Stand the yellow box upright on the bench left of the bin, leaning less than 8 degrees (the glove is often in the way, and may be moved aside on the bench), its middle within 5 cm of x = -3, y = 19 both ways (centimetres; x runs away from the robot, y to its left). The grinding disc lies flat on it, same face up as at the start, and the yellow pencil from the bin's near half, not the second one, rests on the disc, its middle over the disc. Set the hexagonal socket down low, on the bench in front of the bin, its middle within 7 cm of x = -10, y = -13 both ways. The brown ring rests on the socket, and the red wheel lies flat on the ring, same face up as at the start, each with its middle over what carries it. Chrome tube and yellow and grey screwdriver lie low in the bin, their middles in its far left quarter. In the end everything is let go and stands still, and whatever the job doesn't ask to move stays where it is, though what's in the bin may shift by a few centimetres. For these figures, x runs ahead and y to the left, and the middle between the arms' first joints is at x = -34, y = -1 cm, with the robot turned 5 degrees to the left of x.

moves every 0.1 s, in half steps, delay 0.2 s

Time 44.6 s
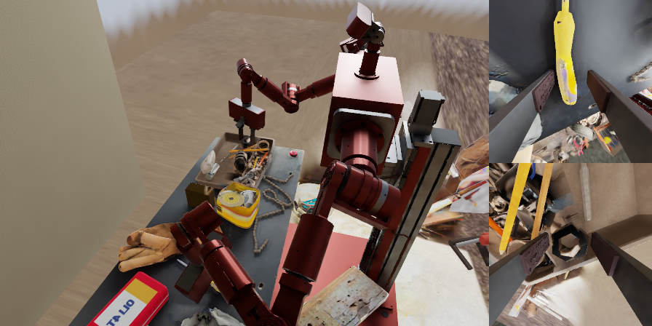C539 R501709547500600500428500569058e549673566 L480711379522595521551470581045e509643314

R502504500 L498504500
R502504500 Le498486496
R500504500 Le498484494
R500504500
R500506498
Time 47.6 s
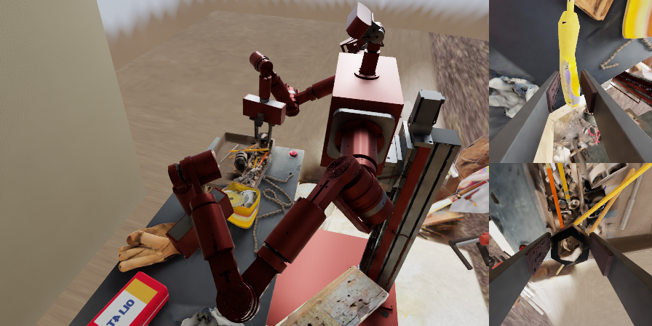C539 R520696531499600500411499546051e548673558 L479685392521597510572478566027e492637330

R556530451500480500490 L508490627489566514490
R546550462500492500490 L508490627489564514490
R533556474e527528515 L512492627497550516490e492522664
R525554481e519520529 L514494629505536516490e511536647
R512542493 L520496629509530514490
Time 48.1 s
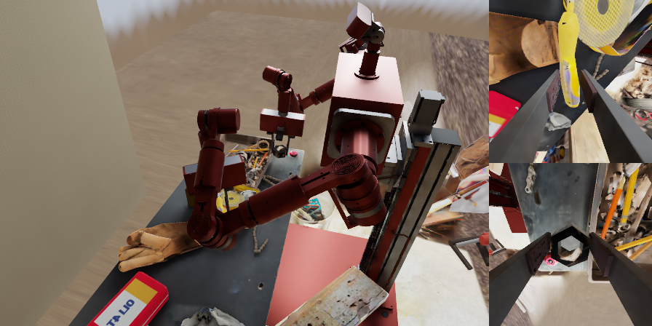C539 R535704518499600500404499528051e553678554 L481683425509599492598493517027e477638371

R504530498 L520496627511528515490
R500514500500500500514 L516498627511528515490e535518610
R500504500500500500512e489490520 L514500627511530517490e543524608
R500500500500500500508e485486521 L500516622509518512490
L483530617508508510490
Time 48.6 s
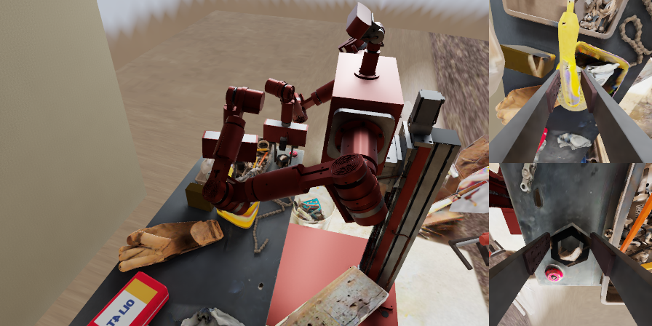C539 R538712516499600500404499528059e557681558 L486682458493600500599507488027e482643403

L465542608506500508490e539508564
L455550602506494506490e543512564
L460550580504494504490
Re487488517 L469544565504496504490
Re485486519 L482552539
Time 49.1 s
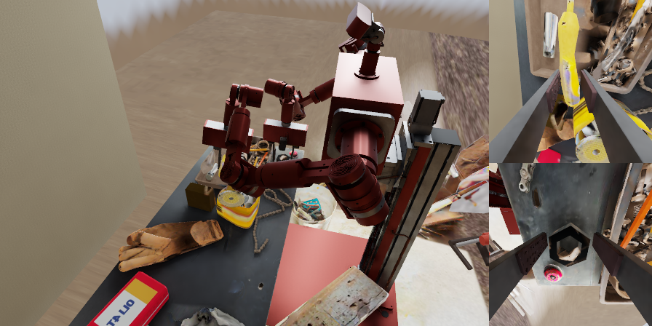C539 R537712516499600500404499528064e555680561 L478693487485599506598516485027e492645420

L491562520e526536511
L496554508e524540505
L502540504
L500528502
L500524500
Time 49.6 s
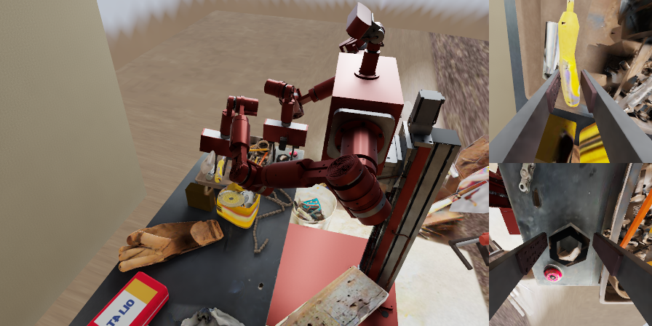C539 R537712516499600500404499528064e553678562 L474706494483598506598517487027e497649425

Re491490512 L500514500500500500514
Re491492512 L502504502500500500512e508510502
L500500500500500498508e508508502
hold
hold
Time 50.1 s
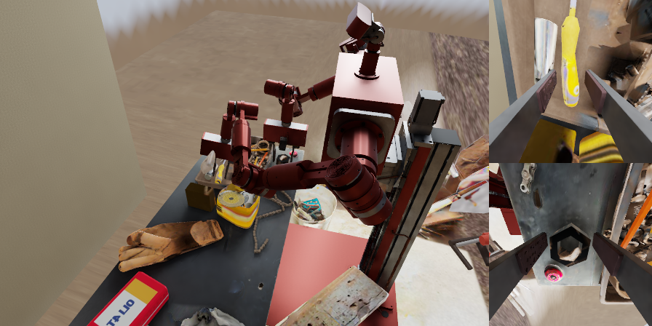C539 R537711516499600500404499528064e552677564 L474710495483598507598517487039e498652425

hold
hold
hold
hold
hold
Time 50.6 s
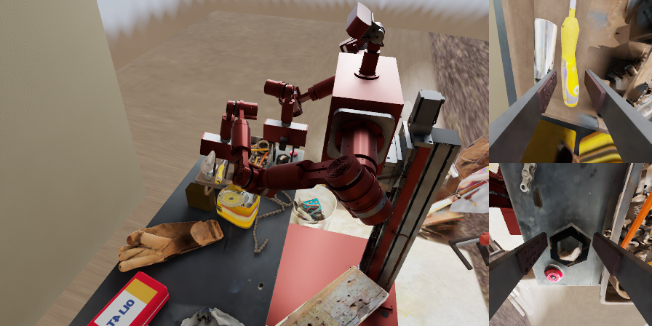C539 R537712516499600500404499528064e552677564 L474710495484598507598517487038e499652425

R500486500 L500488500
R500472500498500502500 L500474498
R496454502494500506500 L500446496
R494440506494500506500 L502424494
R489458512498488504463e471466515 L511418480500498498500
R487480513500476502463e477470531 L520422467500496496500
R479492531502456498478 L533434441500494492500
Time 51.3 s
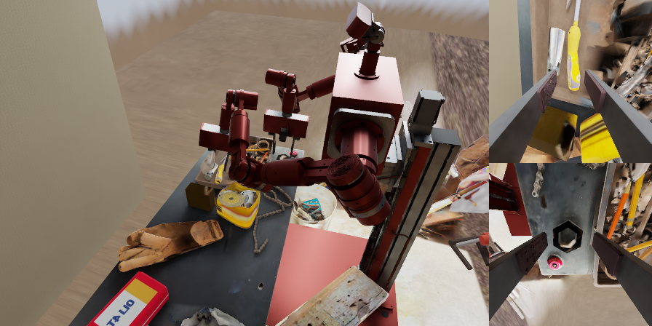C539 R536702517496600497404497527056e549673564 L475697493484598507598517487038e496647425

R468496543504440498495 L544444420501492488500
R462500552504434498500 L533460399499486488521
R457504556504430498500 L519468389497482488521
R462506550504440498500 L497480384496480490508e461510424
R470506541504450498500e505494524 L481490383496480494500e452502406
